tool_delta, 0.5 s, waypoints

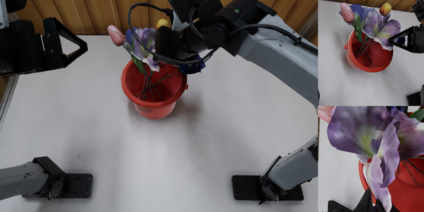R -4 449 362, -54 78 31, 84 54 11, 7. L -174 301 255, 44 69 58, 89 -42 -17, 98. Camera 719, 0 90 44, 100 0 0

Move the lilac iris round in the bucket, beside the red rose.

R480477411513517469493 L500500500
